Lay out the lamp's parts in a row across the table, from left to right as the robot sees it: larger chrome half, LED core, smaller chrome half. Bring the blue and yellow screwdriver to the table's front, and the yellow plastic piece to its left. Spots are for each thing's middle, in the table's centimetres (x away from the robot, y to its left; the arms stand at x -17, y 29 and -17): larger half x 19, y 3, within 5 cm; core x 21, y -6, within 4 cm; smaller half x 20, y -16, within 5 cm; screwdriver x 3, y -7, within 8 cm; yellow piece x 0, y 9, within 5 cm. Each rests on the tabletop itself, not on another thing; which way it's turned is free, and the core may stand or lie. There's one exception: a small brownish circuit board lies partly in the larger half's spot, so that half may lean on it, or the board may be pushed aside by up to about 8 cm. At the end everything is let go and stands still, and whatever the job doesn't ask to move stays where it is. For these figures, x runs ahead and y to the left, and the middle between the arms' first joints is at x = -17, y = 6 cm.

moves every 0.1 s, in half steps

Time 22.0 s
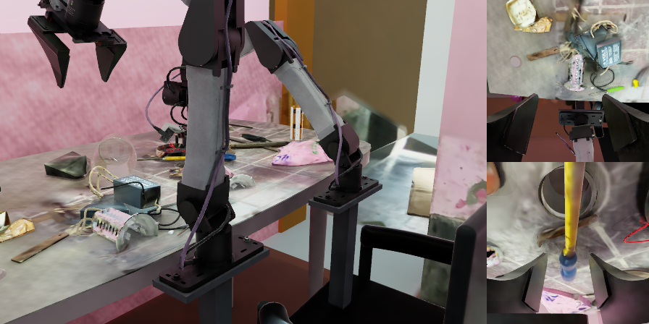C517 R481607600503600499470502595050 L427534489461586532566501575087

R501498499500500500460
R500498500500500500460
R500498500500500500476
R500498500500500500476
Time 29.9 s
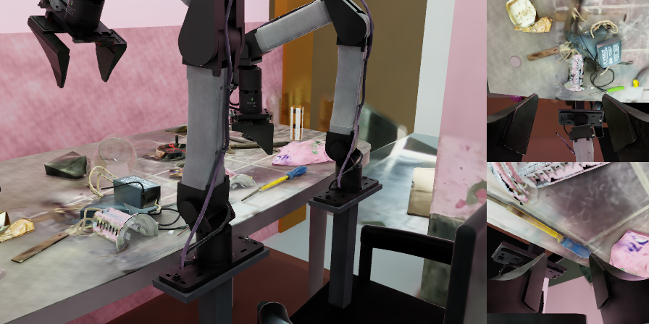C517 R517589564505600498496502600071 L427534489461586532566501575087

R435492496503596503528
R435492496501596504500
R437492495501594504500
R435492496503594503500
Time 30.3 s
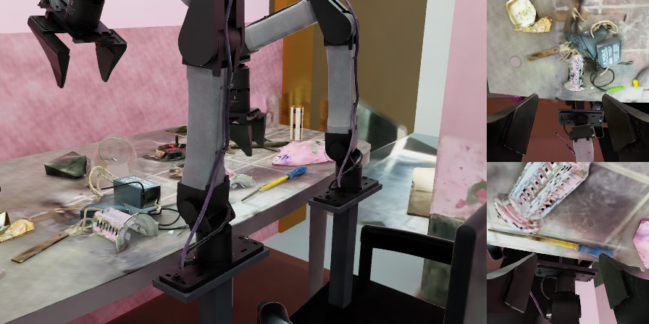C517 R508589562504600498538501592086 L427534489461586532566501575087

R432492496503594503500
R435492496501594501500
R441492494500588500500
R447494494500582500500
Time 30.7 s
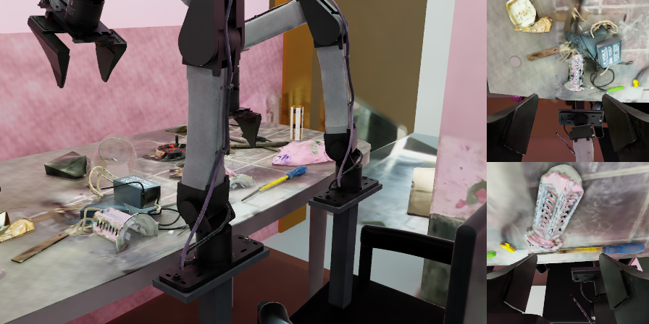C517 R498589560501600498572501569086 L427534489461586532566501575087

R458494495499570499500
R466494495499560499500
R473494497499544499500
R482494497497532497500
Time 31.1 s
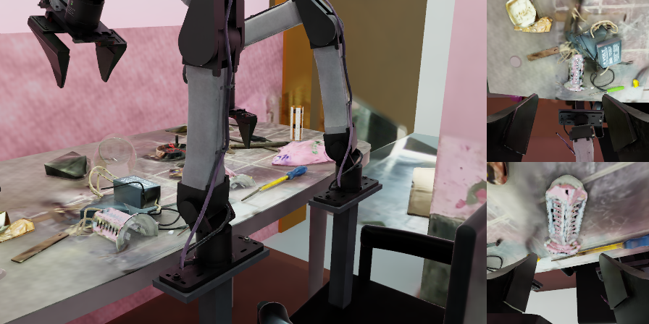C517 R493588560500600498587501549086 L427534489461586532566501575087

R487496498497522497500
R492496499497514497500
R494496500497510497500
R496496498497508497500
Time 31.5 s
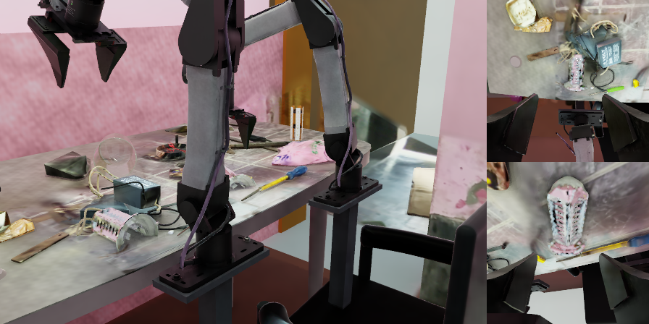C517 R492588559500600498590501544086 L427534489461586532566501575087

R496496498497506497500
R496496498497504497500
hold
hold
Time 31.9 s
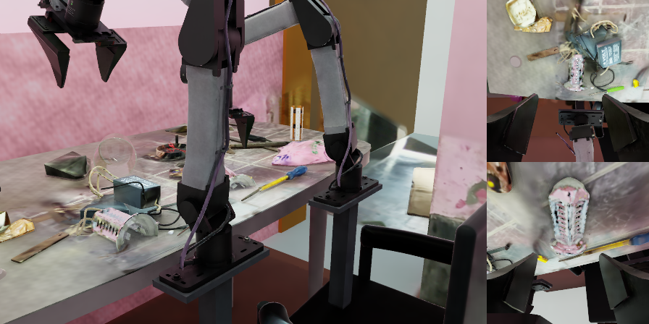C517 R491588560501600498591500542086 L427534489461586532566501575087

R503500497
hold
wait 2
R500518503
R498536507
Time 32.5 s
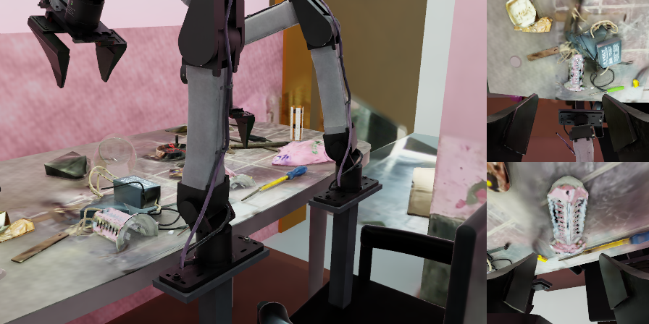C517 R491588559501600497591500542086 L427534489461586532566501575087

R497558508
R496574511
R495570512
R491558514502500506500
